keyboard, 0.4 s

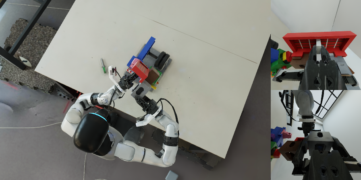R 9 1091 233, -75 -22 62, -12 -88 -46, 68. L 19 1085 344, 75 -38 53, -11 -88 -47, 12. Camera 1398, 0 97 23, 100 0 0

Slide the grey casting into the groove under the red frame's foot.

R> x40 L> d1 f1 s1 x12
